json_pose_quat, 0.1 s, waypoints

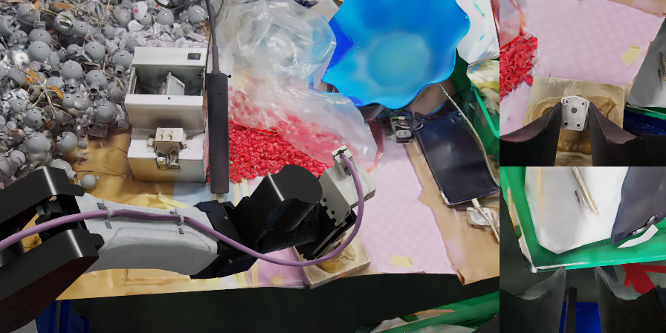R 136 -414 -20, 10 -35 -93, -95 -31 2, 30. L 290 -158 69, 52 -69 -50, -80 -60 0, 26. Camera -64 -85 813, 50 8 -86, 16 -99 0
{"right": {"position": [0.136, -0.414, -0.020], "rotation": [0.114, 0.795, -0.578, 0.144], "gripper": 0.030}, "left": {"position": [0.290, -0.158, 0.069], "rotation": [0.222, 0.776, -0.386, 0.447], "gripper": 0.026}}

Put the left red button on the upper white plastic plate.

{"right": {"position": [0.166, -0.413, 0.005], "rotation": [0.118, 0.801, -0.563, 0.166], "gripper": 0.025}, "left": {"position": [0.286, -0.153, 0.047], "rotation": [0.214, 0.786, -0.390, 0.428], "gripper": 0.045}}
